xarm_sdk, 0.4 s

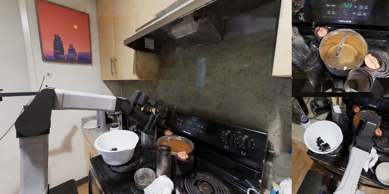R 461 -72 252, 79 -6 -61, -7 -100 1, 36. Camera 29 -444 530, 72 68 -14, 68 -73 -1
arm.set_servo_cartesian([461.5, -72.3, 252.1, 179.4, -52.3, -3.7])
arm.set_gripper_position(417)

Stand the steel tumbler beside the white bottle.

arm.set_servo_cartesian([457.0, -90.5, 232.2, 180.4, -47.6, -5.2])
arm.set_gripper_position(416)
